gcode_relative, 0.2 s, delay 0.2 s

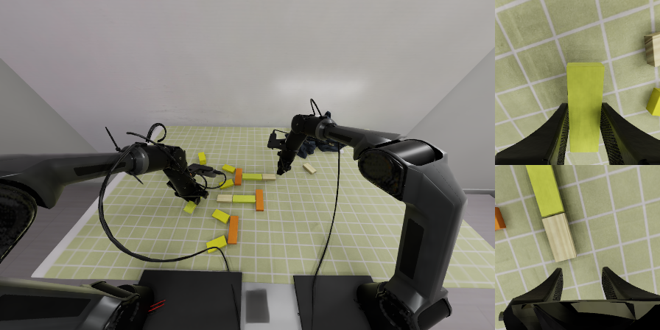R 423 -124 48, 2 17 -99, 96 -27 -2, 45. L 274 219 45, 1 0 -100, -33 -94 0, 28. Camera 16 28 504, 68 -1 -73, -1 -100 1

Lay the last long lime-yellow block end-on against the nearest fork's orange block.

T1 G91 G1 X3.7 Y-14.4 Z-0.1 A-0.5 B0.3 C-4.6 S45.9
T2 G91 G1 X-10.7 Y-24.7 Z1.1 A0.1 B-0.1 C-6.6 S0.2
